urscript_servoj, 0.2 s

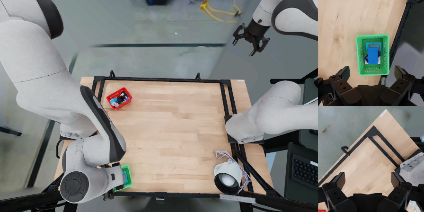R joints -37 -53 -27 -149 -22 99 38, 296 -375 397, 0 0 -100, -70 -71 0, 85. L joints -100 -23 53 -159 30 140 -135, -287 232 181, 1 0 -100, -96 -30 -1, 85. Camera -258 30 930, 41 -1 -91, 2 -100 2
servoj([-0.6542, -0.9254, -0.4713, -2.6030, -0.3800, 1.7207, 0.6695]) # right
rq_move(0) # right
servoj([-1.7428, -0.4060, 0.9243, -2.7796, 0.5229, 2.4434, -2.3614]) # left
rq_move(0) # left

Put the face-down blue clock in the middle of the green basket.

servoj([-1.7298, -0.4398, 0.9003, -2.7872, 0.5363, 2.4267, -2.3780]) # left
